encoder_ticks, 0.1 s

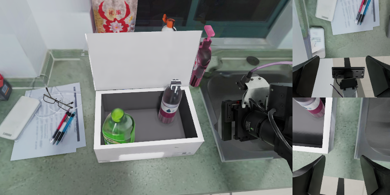R joints 2 56 58 -46 -6 -4, 265 -284 223, 72 14 -69, 16 -99 -3, 66. L joints 10 85 109 -87 5 9, 272 350 315, 47 0 -88, 0 -100 0, 87. Camera 5 -5 715, 58 -8 -81, -4 -100 7
2070,2684,2711,1524,1975,2002,66,2162,3010,3288,1061,2102,2152,87

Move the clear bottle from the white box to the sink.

2187,2564,2449,1949,2007,2063,65,2162,3010,3288,1061,2102,2152,87
